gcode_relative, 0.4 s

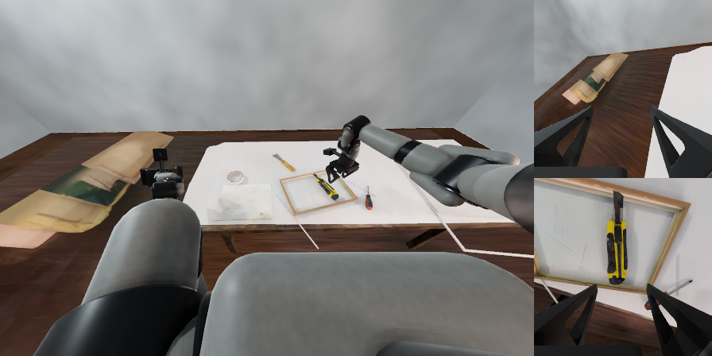R 531 -247 101, 0 1 -100, 43 -90 -1, 75. L 528 514 157, 75 56 -35, 45 -82 -34, 89. Base. Camera 66 61 593, 69 1 -72, 0 -100 -2

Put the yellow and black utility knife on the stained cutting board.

T2 G91 G1 X0.0 Y0.0 Z0.0 A0.0 B0.0 C0.0 S89.5
M100 (base) 19.5 1.0 0.0
